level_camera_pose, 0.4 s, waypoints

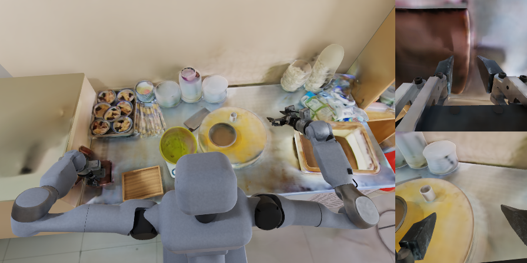R 409 1043 732, -39 58 71, 88 1 47, 88. L -576 1240 414, 0 100 0, 18 0 -98, 32. Camera 1273, -1 86 51, 100 1 0
R602761433461558571588501547088 L356810353500600500518500402032

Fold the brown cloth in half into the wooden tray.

L355814353500600500519500402031
